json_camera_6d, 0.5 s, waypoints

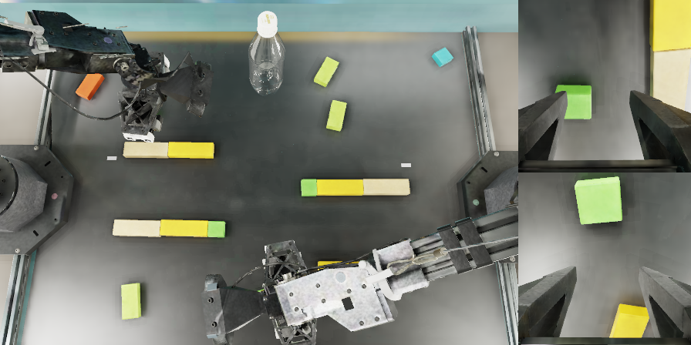R 46 197 628, 2 27 96, -18 -95 26, 42. L -191 -109 714, 0 27 96, -12 96 -27, 44. Camera 704, -1 -27 -96
{"right": {"position": [0.046, 0.197, 0.628], "rotation": [-0.984, 0.177, -0.031, -0.179, -0.948, 0.264], "gripper": 0.042}, "left": {"position": [-0.191, -0.109, 0.714], "rotation": [0.993, 0.115, -0.032, -0.120, 0.956, -0.268], "gripper": 0.044}}

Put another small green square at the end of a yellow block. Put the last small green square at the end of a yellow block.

{"right": {"position": [0.006, 0.211, 0.626], "rotation": [-0.962, 0.263, -0.070, -0.272, -0.926, 0.261], "gripper": 0.044}, "left": {"position": [-0.214, -0.131, 0.729], "rotation": [0.990, 0.131, -0.051, -0.140, 0.955, -0.263], "gripper": 0.044}}
